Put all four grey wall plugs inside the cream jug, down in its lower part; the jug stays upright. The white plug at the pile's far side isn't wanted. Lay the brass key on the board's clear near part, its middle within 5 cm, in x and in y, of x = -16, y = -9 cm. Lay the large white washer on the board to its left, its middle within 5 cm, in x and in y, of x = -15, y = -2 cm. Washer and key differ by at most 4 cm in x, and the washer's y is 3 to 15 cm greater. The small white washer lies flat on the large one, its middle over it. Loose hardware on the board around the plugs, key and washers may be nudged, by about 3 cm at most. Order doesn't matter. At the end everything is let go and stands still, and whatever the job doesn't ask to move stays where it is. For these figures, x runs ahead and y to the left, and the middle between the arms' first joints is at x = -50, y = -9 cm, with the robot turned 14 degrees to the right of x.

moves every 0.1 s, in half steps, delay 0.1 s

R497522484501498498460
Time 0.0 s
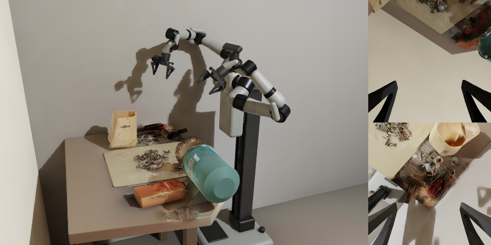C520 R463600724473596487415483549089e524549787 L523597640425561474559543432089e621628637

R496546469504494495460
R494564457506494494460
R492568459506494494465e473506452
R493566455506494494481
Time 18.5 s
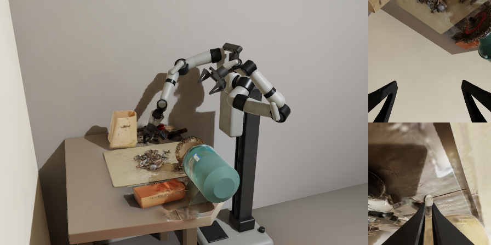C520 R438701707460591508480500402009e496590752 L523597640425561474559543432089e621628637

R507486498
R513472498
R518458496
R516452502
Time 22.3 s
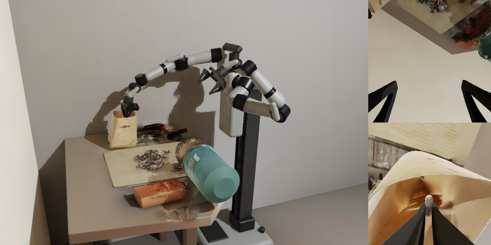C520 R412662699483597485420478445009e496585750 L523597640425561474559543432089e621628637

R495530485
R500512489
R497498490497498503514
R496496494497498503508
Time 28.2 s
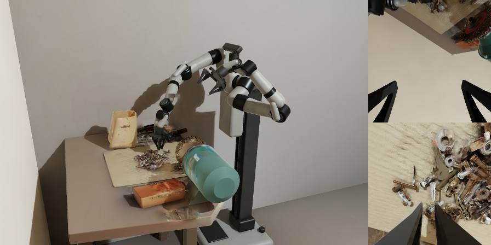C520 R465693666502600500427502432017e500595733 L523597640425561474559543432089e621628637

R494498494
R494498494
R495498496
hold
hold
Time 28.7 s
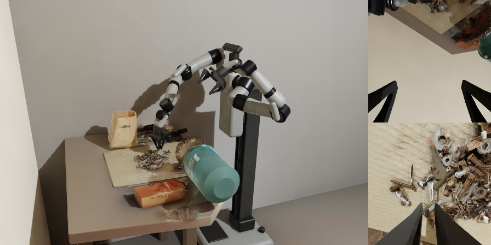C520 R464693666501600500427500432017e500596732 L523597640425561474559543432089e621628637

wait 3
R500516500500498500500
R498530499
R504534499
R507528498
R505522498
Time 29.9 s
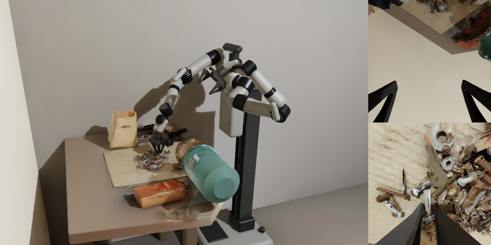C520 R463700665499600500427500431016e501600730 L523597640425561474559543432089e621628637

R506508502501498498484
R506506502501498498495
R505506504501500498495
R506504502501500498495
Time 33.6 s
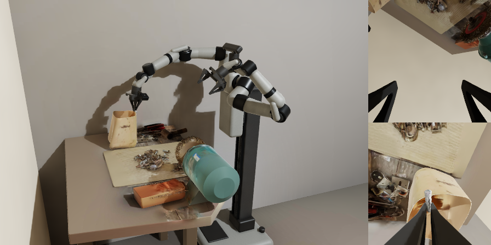C520 R427644692487598486422481440006e500571756 L523597640425561474559543432089e621628637

R453502541496506505495
R464530523498502506495
R464554506498500506495
R470562502
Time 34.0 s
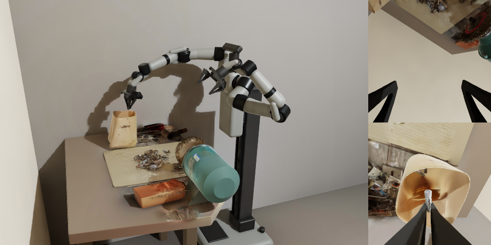C520 R417645699483597484420477444006e499574757 L523597640425561474559543432089e621628637

R481570495
R485572484
R490568481
R495564483
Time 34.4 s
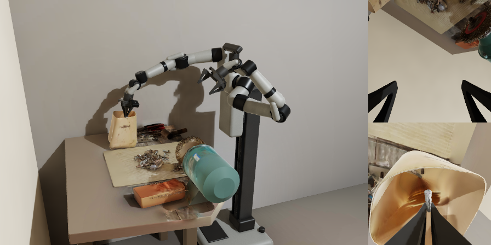C520 R413658699483597484420477445006e496583752 L523597640425561474559543432089e621628637

R493558485
R495538492
R500520494
R499504496497498501514
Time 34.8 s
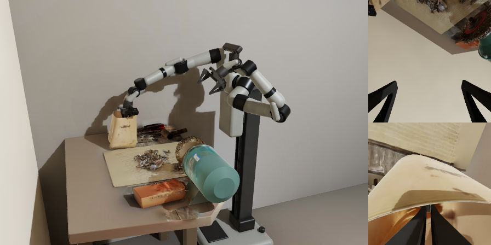C520 R412667697484597484420478444006e495589747 L523597640425561474559543432089e621628637

R496500499499498504512
R496502499499498504509
hold
hold
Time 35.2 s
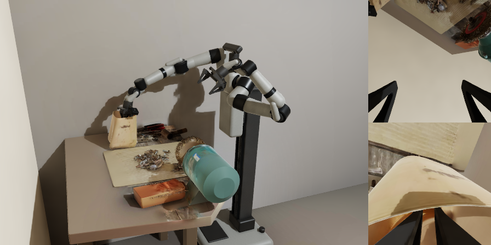C520 R412667696483597483420476444016e495589747 L523597640425561474559543432089e621628637

hold
R504472506
R511444510
R512404519
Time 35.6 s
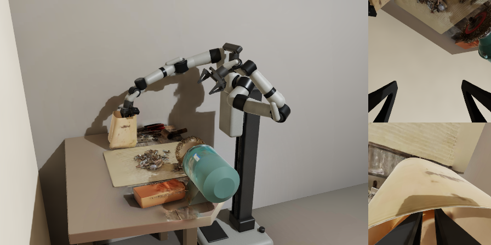C520 R413666696483597482421476443016e495588748 L523597640425561474559543432089e621628637

R511384529
R509402529
R506428524
R508470513
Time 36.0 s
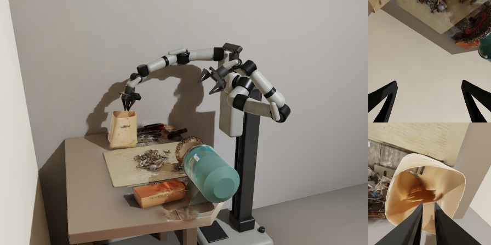C520 R415644698481596481422474443016e498575756 L523597640425561474559543432089e621628637

R504496508
R502504505
R502506505
R502506507
R502506505
R502504505
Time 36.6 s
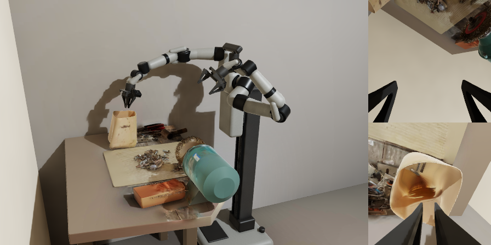C520 R416641699481597482422474443016e499573758 L523597640425561474559543432089e621628637

R501504503
hold
hold
hold
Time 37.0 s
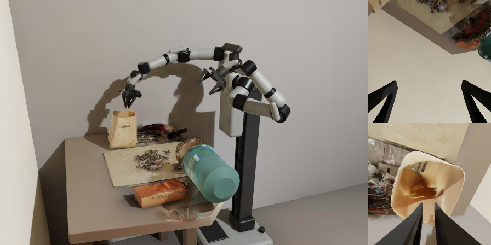C520 R416642700482597482421475443016e499573758 L523597640425561474559543432089e621628637

hold
R521502484501508498500
R540506466501516498500
R555504448502518501500
R554496439501516504500
R556496439501516504500
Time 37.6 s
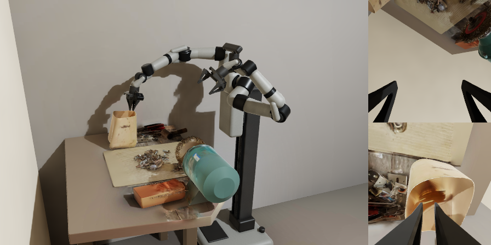C520 R424645695483598486414478454016e500571756 L523597640425561474559543432089e621628637

R533496463499510504500
R532502465499510502500
R538510461501516503500
R553516447501518503500
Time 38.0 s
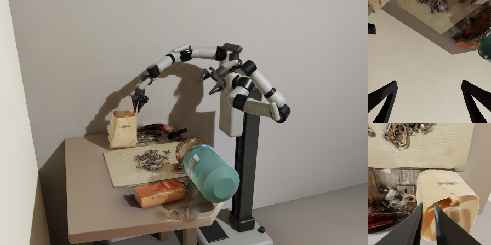C520 R432646688481598489409478465016e502570753 L523597640425561474559543432089e621628637

R543510452
R533516461499506502500
R532526465499514502500
R546536455499518502500
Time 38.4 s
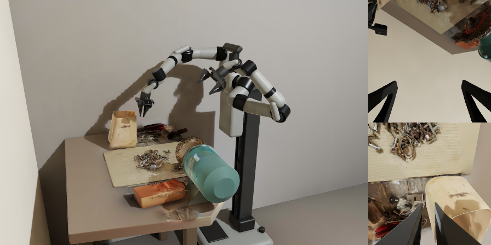C520 R440650682480598493406479473016e502571747 L523597640425561474559543432089e621628637

R537522458497506501500
R531528467500504500500
R527540472499512502500
R539556463500516500500
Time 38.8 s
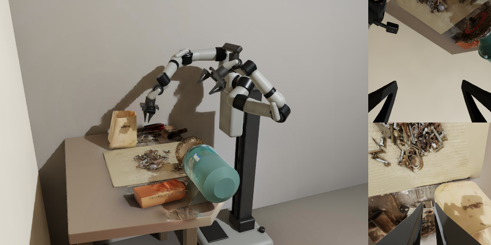C520 R447657676479598496404479481016e501575742 L523597640425561474559543432089e621628637

R529534468498506499500
R523532472497506501500
R520540473499512504500
R535560468500514500500
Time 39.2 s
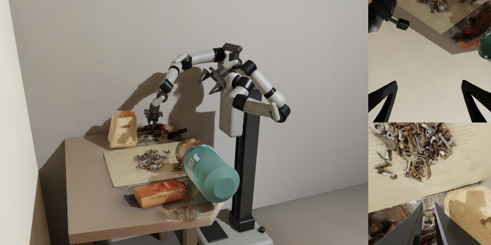C520 R452665671479598498403479489016e501582737 L523597640425561474559543432089e621628637

R530538470499506497500
R524532475498508499500
R522540476499514502500
R534560472500514500500
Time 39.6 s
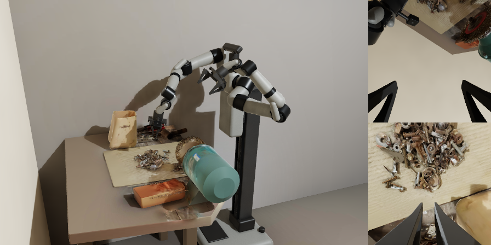C520 R458674667479598500402479496016e501589732 L523597640425561474559543432089e621628637

R534540472498506499500
R518532481498504499500
R502534488497506501500e512520479
R500542494499508502500
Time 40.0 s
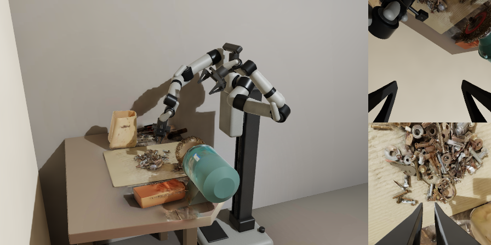C520 R463683664481598501402481502016e502597727 L523597640425561474559543432089e621628637

R505532487
R505522485497502501500
R495516492
R487514500
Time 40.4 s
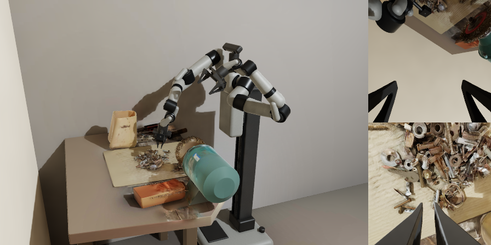C520 R464690663482598502402482506016e504601724 L523597640425561474559543432089e621628637

R485512499
R488512498
R490512498
R492514497
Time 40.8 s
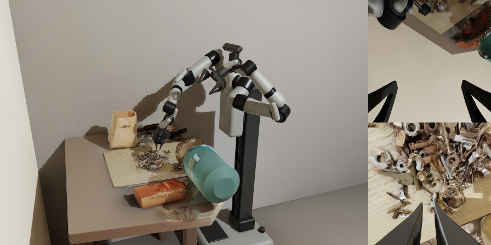C520 R462692664481598502402481506016e504602723 L523597640425561474559543432089e621628637

R492510497
R496504499
R498500495
R495498496
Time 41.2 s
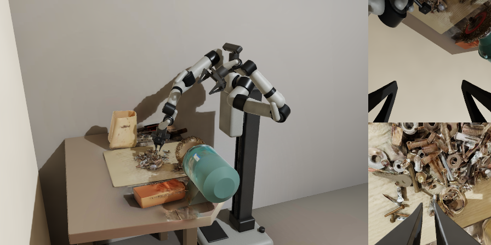C520 R462694664481598502402481506016e504603723 L523597640425561474559543432089e621628637

R498498495
R498498495
R497498497
R496498499
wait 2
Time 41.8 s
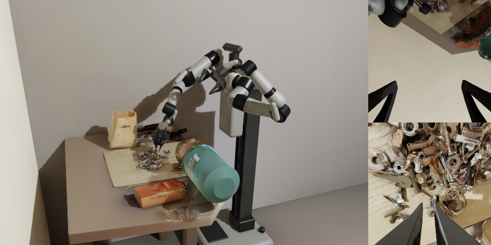C520 R462694664481598501402481506016e504604723 L523597640425561474559543432089e621628637

R489512500501500503494
R482526504501500503494
R490528505
R499522504
R499514502
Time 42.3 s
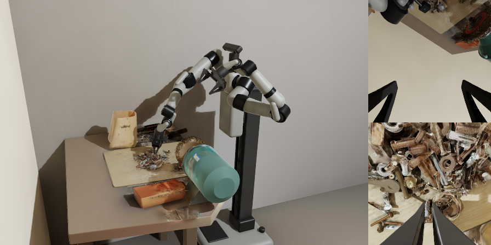C520 R458697665478598502403478506010e505605721 L523597640425561474559543432089e621628637

R499516502
R501520504
R505524504
R509522503
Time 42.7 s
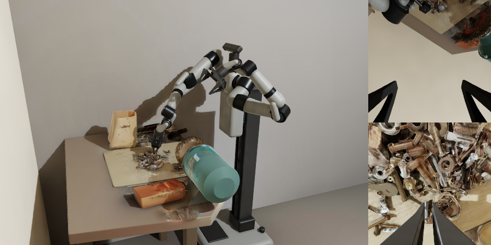C520 R457697664477597502403477505010e506605720 L523597640425561474559543432089e621628637

R500500500500500500500
R500500500500500500500
R499494497
hold
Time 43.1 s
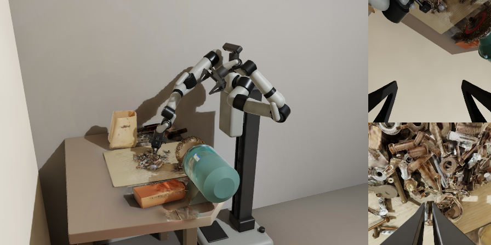C520 R457698664477597501403477505010e506606720 L523597640425561474559543432089e621628637

hold
hold
R503500503
R502500505499502496500
R504500506
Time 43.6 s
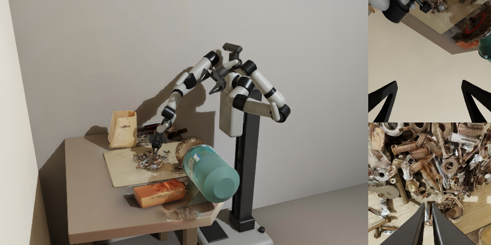C520 R458698663478597501403478504010e506606720 L523597640425561474559543432089e621628637

R501498509499502496500
R500502506
R499504504
R501506503
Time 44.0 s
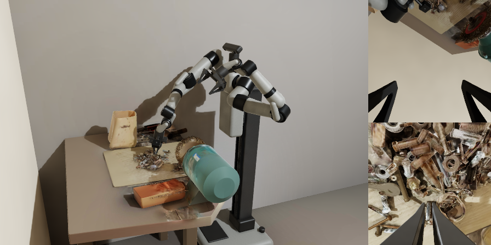C520 R458698664479598501402479505010e505606721 L523597640425561474559543432089e621628637

R501504503
R501504504
R500502506
R501502504
hold
R499506504
R499508504
R499510504
R497512501
R499510502
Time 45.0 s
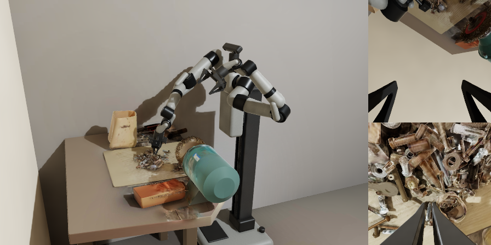C520 R458699665479598501402479505010e506606721 L523597640425561474559543432089e621628637

R504510499
R506510502499502497489
R506510502499502497489
R506510502
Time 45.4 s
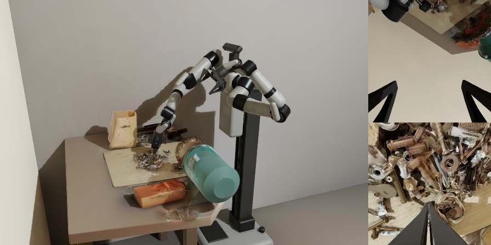C520 R457699664478598501403478505001e506606720 L523597640425561474559543432089e621628637

R505510504
R505510504
R505510504
R508494503
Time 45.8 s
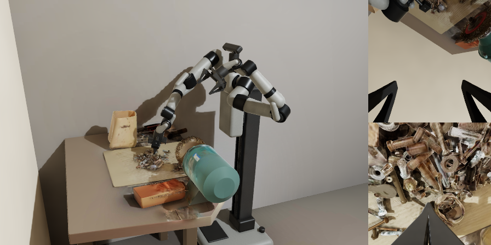C520 R457699664478598501403478505000e506606721 L523597640425561474559543432089e621628637

R512480502
R512462502
R504446499
R497462501
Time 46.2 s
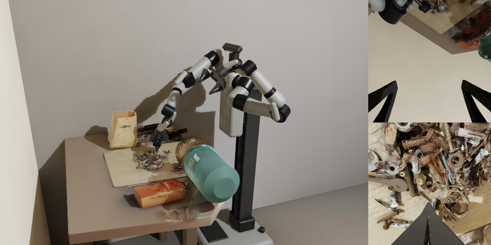C520 R460695664481598501402481505000e504604723 L523597640425561474559543432089e621628637

R492484504
R495496502
hold
hold
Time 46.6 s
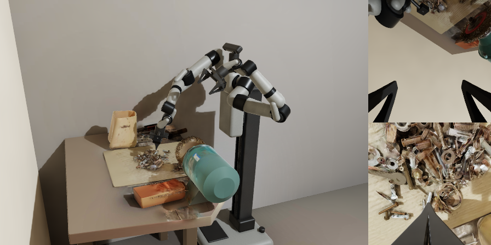C520 R460692665480598501402480505000e503602725 L523597640425561474559543432089e621628637

hold
R499500504496504499514
R498502506493508495510
R495506509489510494508
R495510509489510494500
R497512508489508494500
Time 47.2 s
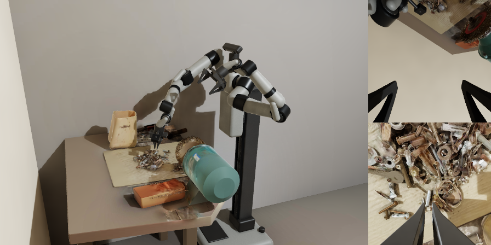C520 R459692666482598498402483512010e501603727 L523597640425561474559543432089e621628637

R499510504487508495500
R499508504487508495500
R495508507487508495500
R494512506489508496500
